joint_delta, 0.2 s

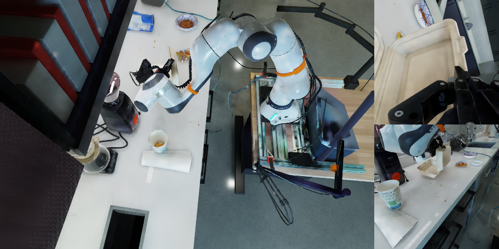R joints -2 35 24 -93 -68 67 -110, 570 -81 186, -24 -94 -24, -42 -12 90, 2. Camera 407 732 1114, 5 -45 -89, -100 -9 -1

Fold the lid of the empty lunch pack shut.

R522548481564474454438498
